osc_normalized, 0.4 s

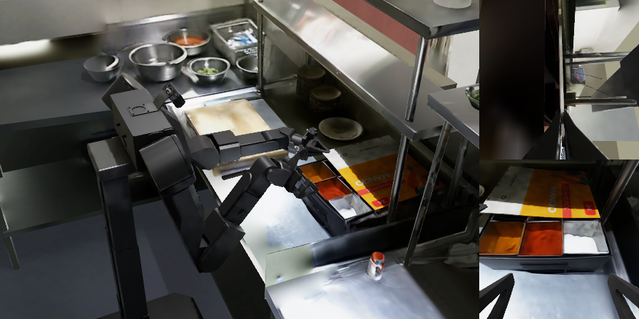R 567 -189 201, 85 -1 -52, -1 -100 0, 99. L 780 24 125, 63 -78 -7, 0 -9 100, 2. Base. Camera -209 -1383 1248, 34 75 -56, 91 -41 0

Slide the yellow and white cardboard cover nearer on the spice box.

[0.000, 0.000, 0.000, 0.000, 0.000, 0.000, -0.99, -0.004, -0.003, -0.018, 0.005, 0.008, -0.002, 1.00, 0.000, 0.000, 0.000]
